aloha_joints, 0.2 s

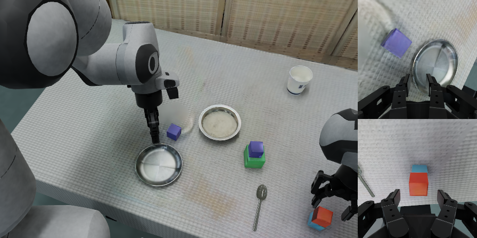R joints -13 -4 5 -154 0 128 -46, 308 -296 97, -37 5 -93, -13 -99 0, 62. L joints 19 14 -19 -138 -11 127 24, 387 203 59, -40 -23 -89, -77 -44 46, 28. Camera -5 1 812, 52 17 -84, 32 -95 1
[0.334, 0.251, -0.330, -2.413, -0.193, 2.222, 0.410, 0.33, -0.232, -0.075, 0.090, -2.686, 0.003, 2.233, -0.800, 0.73]

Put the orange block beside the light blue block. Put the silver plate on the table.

[0.328, 0.300, -0.329, -2.432, -0.186, 2.293, 0.409, 0.33, -0.236, 0.024, 0.090, -2.682, -0.011, 2.320, -0.784, 0.73]
